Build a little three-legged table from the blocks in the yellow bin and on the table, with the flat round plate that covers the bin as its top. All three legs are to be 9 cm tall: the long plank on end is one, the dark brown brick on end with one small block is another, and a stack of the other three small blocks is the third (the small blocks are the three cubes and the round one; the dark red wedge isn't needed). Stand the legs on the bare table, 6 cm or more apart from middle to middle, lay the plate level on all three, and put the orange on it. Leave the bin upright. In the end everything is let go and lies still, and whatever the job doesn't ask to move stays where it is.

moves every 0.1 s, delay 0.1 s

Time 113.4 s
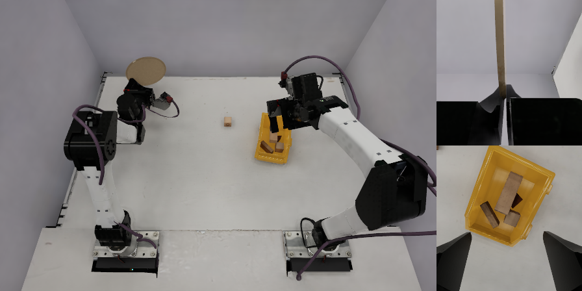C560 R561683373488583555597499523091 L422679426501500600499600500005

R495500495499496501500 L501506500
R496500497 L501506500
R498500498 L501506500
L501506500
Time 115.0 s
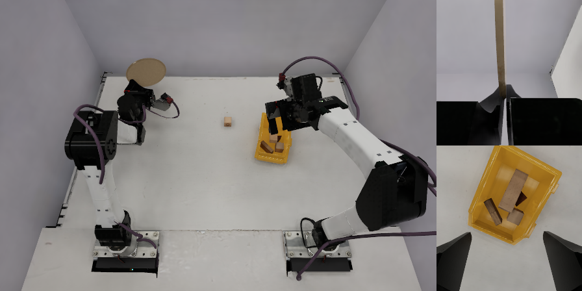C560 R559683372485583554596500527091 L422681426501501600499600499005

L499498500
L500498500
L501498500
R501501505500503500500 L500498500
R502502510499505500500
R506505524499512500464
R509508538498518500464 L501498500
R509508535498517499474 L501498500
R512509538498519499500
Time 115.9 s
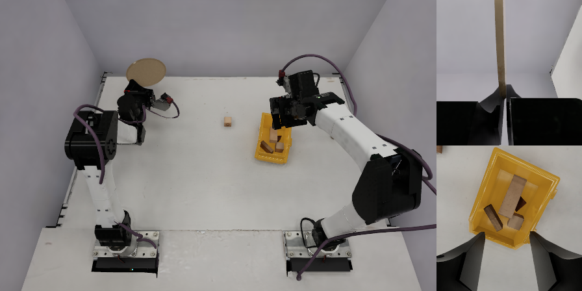C560 R559684377488584553598501521056 L422681426501501600499600499005

R517508540499522499500
R516505539500521499500
R519509542499523499500
R521512540498524499500
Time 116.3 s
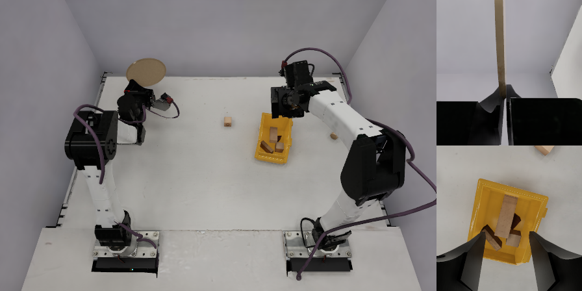C560 R561686387496584554600501506056 L422681426501501600499600499005

R519509537499521499500
R522513538499522498500
R524515537499523498500
R522514534499522498500
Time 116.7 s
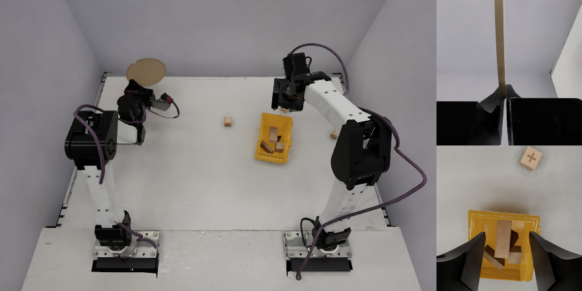C560 R564688398505584553599501489056 L422681426501501600499600499005

R524520535499522498500
R525525533499523497500
R524525534499522497500
R524527531500521497500
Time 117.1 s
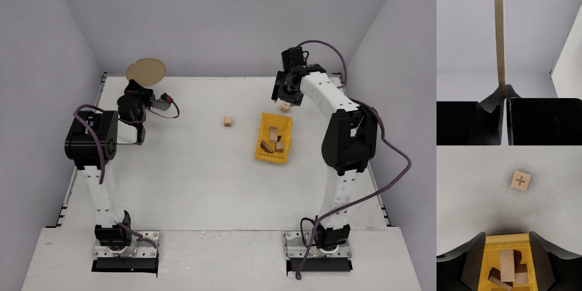C560 R568693410515584552595501470056 L422681426501501600499600499005

R524525524499518497500
R523521520500516497500
R521517518500514497500
R519515516500513497500
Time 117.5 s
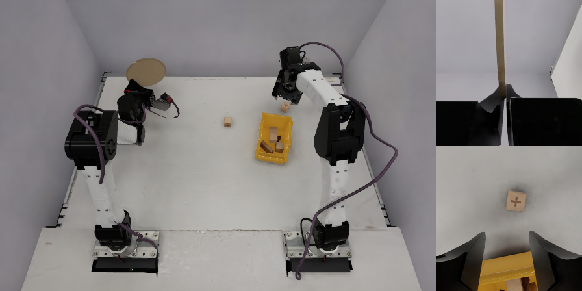C560 R571699416521584550591501460056 L422681426501501600499600499005

R517514513500511497500
R515513508499509497500
R515513506499508497500
R516512507499508497500
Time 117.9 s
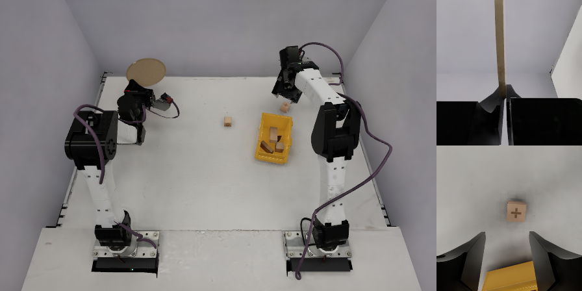C560 R572701420524584549589501454056 L422681426501501600499600499005

R516512509499509497500
R517513510499509497500
R516514507499508497500
R515513504498507497500
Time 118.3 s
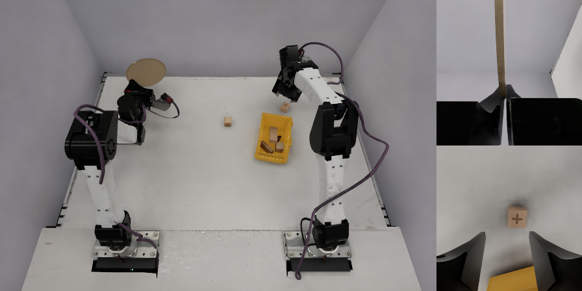C560 R573702422526583549587502451056 L422681426501501600499600499005

R514511502498506497500
R513509502498506497500
R513509501498505497500
R513509501499505497500
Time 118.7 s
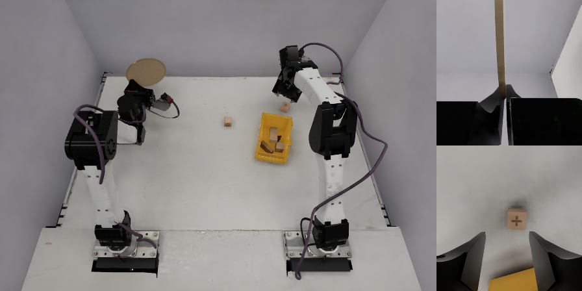C560 R573702422527583549587502450056 L422681426501501600499600499005

R512509501499504497500
R508507500499503498500
R504503500
hold
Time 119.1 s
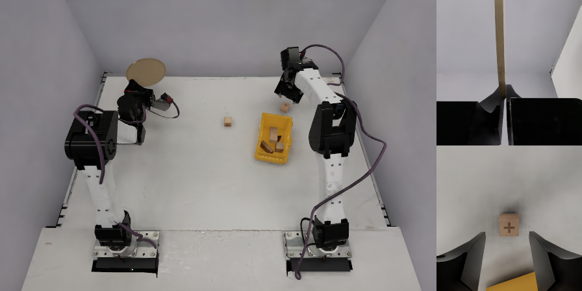C560 R577705422531583546584498446056 L422681426501501600499600499005

R498497501
R498496502
R498497501
R498498501
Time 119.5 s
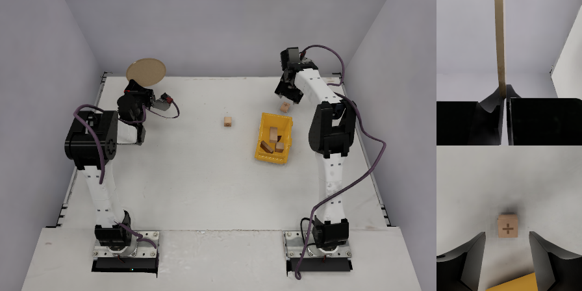C560 R577705423531583546584498446056 L422681426501501600499600499005

R498499500
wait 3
R499501502
R500502505502499500500
R501508506
R502515508502499500500
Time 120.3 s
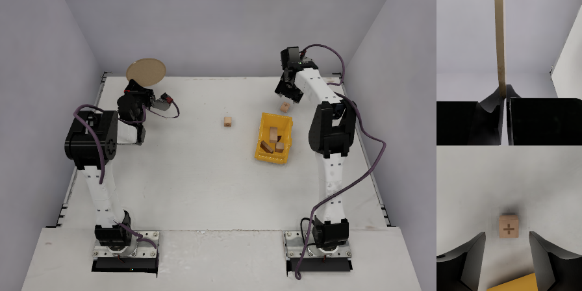C560 R577705423531583547584499446056 L422681426501501600499600499005

R502522506
R502529504
R503530500
R503527500
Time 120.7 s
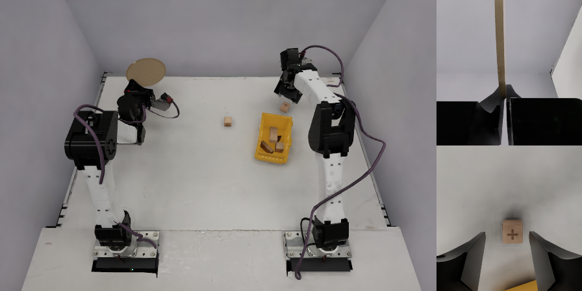C560 R577708425531582548584500446056 L422680426501501600499600499005

R503523500
R503520500
R503520499
R503517499
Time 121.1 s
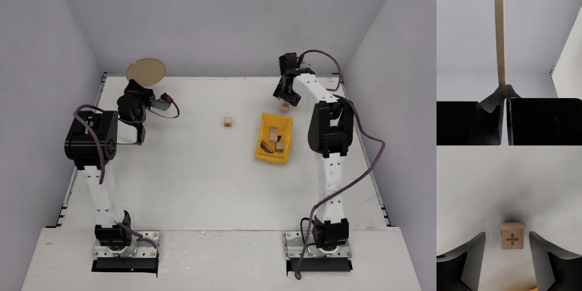C560 R577712424531582548584500446056 L422680426501501600499600499005

R503516498498498500500
R503515498
R504516496497499500500
R503516496497499500500
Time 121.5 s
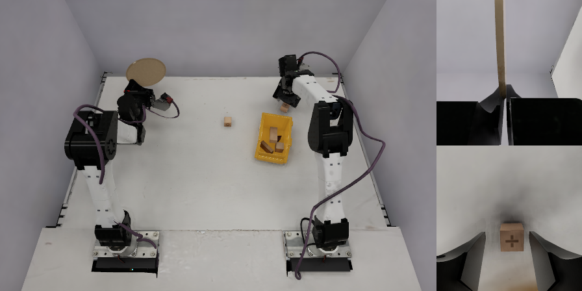C560 R577713424531582548584500446056 L422680426501501600499600499005

R503516496497499500500
R503514496497498500500
R503513497
R503512497
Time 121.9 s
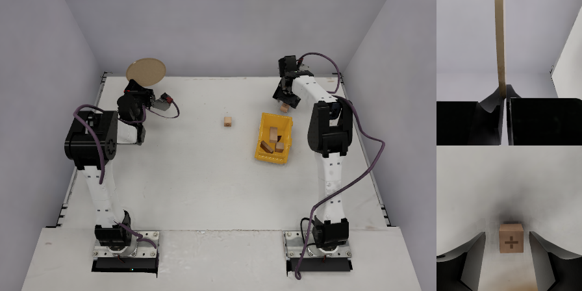C560 R577714424531582548584500446056 L422680426501501600499600499005

R503512497
R502511497
R501509498
R499505499
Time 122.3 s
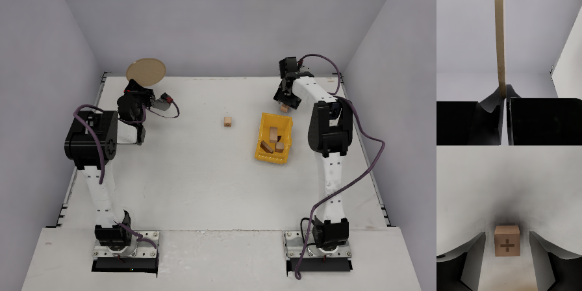C560 R578717423531583546585498447056 L422680426501501600499600499005

R498501501
R498498501
R499497501
R499498501
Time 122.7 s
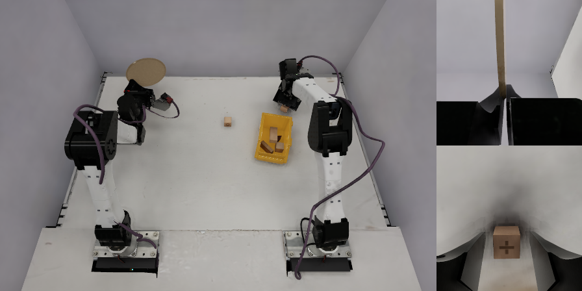C560 R578718423530583546585498448056 L422680426501501600499600499005

R499498501
R500498500
R499498500
R500498500
R499498501
R499498500
R499498500
R500498500
R500498501
R500498500
R500498500
hold
R500498500501501500462
R500498500501501500462
R500498500501501500472
R500498500500501500488
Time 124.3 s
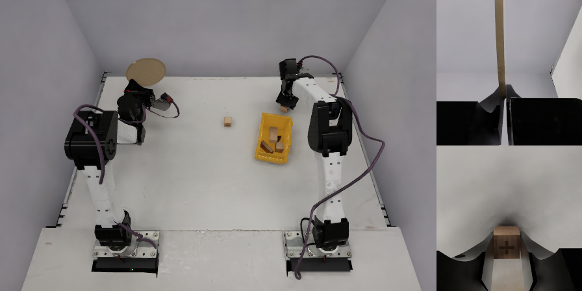C560 R578718423530583546585498448030 L422680426501501600499600499005

R500498500500501500488
R500498500500501500488
R501494500
R501490500
R496479498
R492468496499502501490
R480454491499505502490
R470443488499508503490
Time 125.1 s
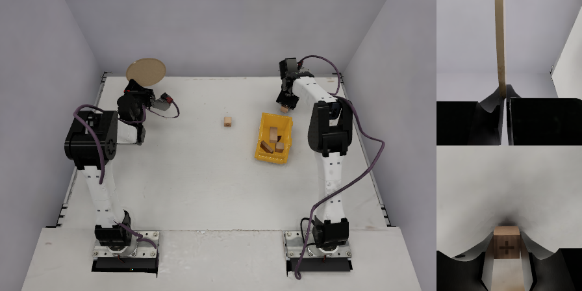C560 R578714422530585544584499445030 L422680426501501600499600499005

R459440480500511504490
R454440472500512504490
R456447465501515504490
R461450463502516504490
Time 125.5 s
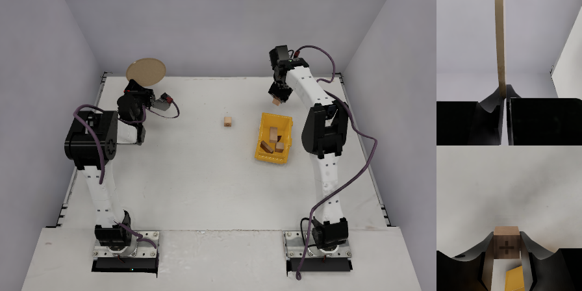C560 R562700418529586543579503439030 L422680426501501600499600499005

R465459464503518504490
R467466466503518503490
R473475471503516502490
R474483470502516501490
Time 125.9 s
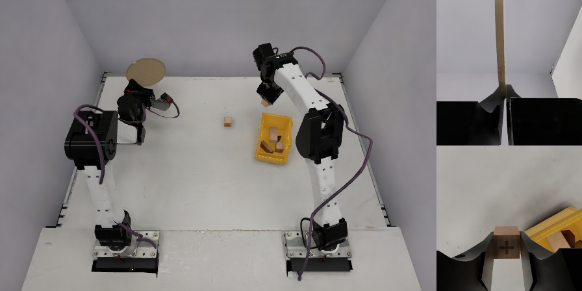C560 R551693410531586540571507430030 L422680426501501600499600499005

R475486469502517500490
R477487469502517500490
R477493466501517498490
R478499465500516497490
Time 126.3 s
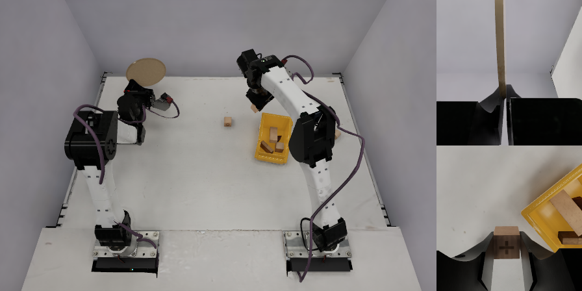C560 R541693403534587536560510421030 L422680426501501600499600499005

R483502467499515495490
R486513468498514493490
R490524470496514491490
R492532473495513490490
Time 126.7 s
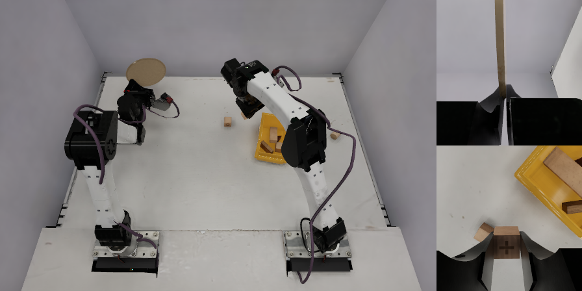C560 R531693394538586533549512413030 L422680426501501600499600499005

R495544473493511489490
R497545476493509489490
R500538479494508489490
R504529482495506490490
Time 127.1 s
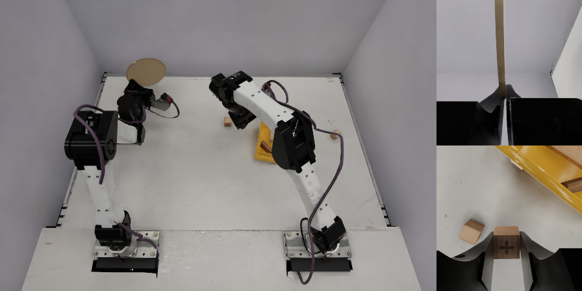C560 R526703389544586527542507409030 L422680426501501600499600499005

R507527485495504490490
R508523488496502491490
R509523489495501491490
R509524489495500491490
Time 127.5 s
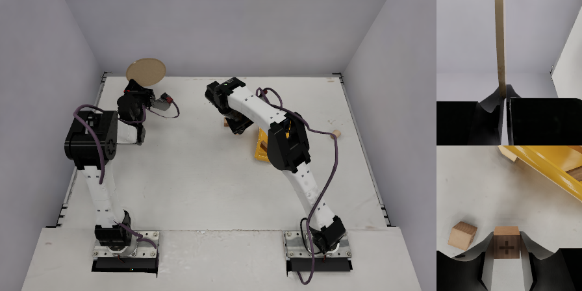C560 R526709387548585523537505407030 L422680426501501600499600499005

R507524490495500492490
R507521490496499492490
R507520492496499493490
R507520492496499493490
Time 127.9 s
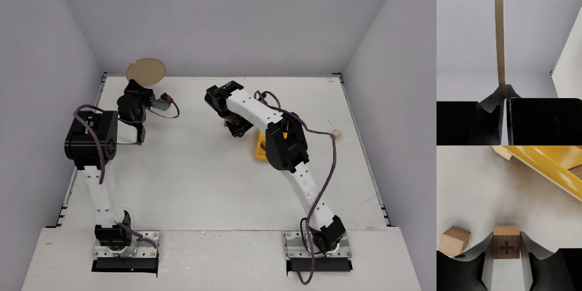C560 R526712386549584522536503407030 L422680426501501600499600499005

R507519493497499493490
R507517492496499493490
R508515492496499493490
R507513492496498493490
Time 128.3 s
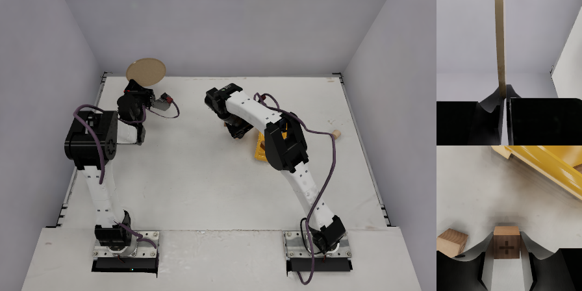C560 R526715386549584522536503407030 L422680426501501600499600499005

R507511493496498493490
R507511492496498493490
R508511492496498493490
R507509492496498494490
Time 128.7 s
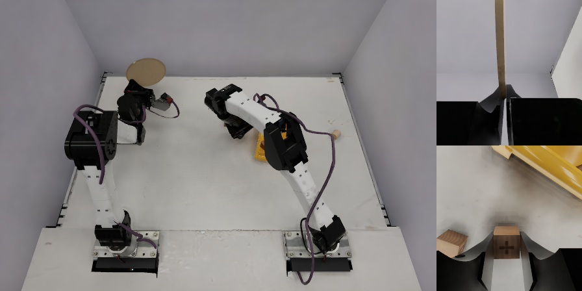C560 R526716386550584522536503407030 L422680426501501600499600499005

R506505493497499495490
R506501494497499497490
R504500496
R503500498
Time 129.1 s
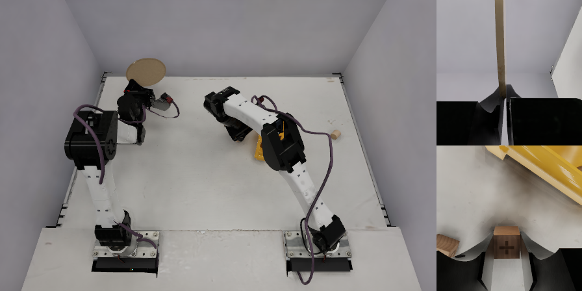C560 R527717385553582521537499407030 L422680426501501600499600499005

hold
hold
hold
hold
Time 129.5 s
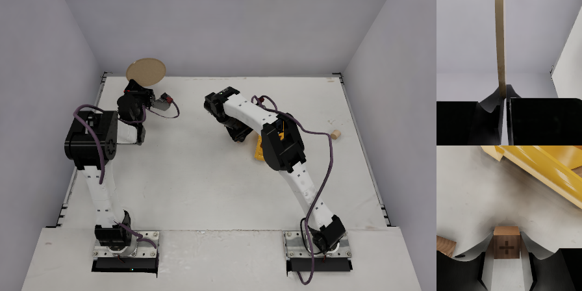C560 R527717384554582520537498407030 L422680426501501600499600499005

R500500500500500500526
R500500500500500500526
R500500500500500500523
hold
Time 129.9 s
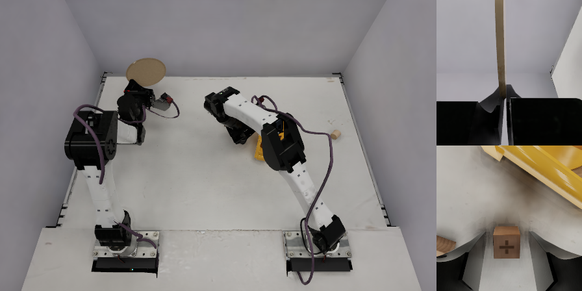C560 R527717384554582520537498407055 L422680426501501600499600499005

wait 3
R500496500
R500491500
R500477500502500501500
R499462502504500502500
